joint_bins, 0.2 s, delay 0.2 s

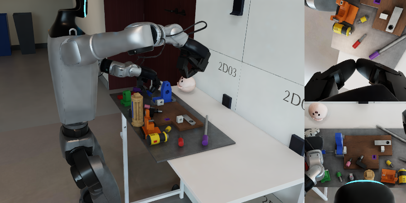R joints -99 -69 92 -14 8 49 35, 331 -163 221, -23 -7 -97, 94 26 -24, 0, tips -13 83 122, -12 91 121, -50 44 58. L joints -28 40 -47 2 43 53 -15, 335 201 37, 1 0 -100, 100 2 1, 16, tips 7 72 122, 10 96 128, 46 41 54. Camera -90 -920 514, 34 85 -40, 93 -37 1

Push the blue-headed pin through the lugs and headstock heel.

128 128 128 128 128 128 128 0 128 128 128 128 128 128 128 128 128 128 128 128 128 128 128 128 0 128 128 128 128 128 128 128 128 128
